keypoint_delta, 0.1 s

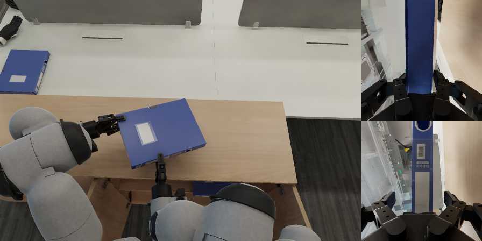R -85 944 321, -11 2 99, -15 99 -4, 85. L -241 933 482, 95 0 32, 0 100 0, 40. Camera 1504, 0 89 46, 100 0 0

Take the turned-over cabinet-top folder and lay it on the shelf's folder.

R493508518495502500492501497 L500500500500460500500540500
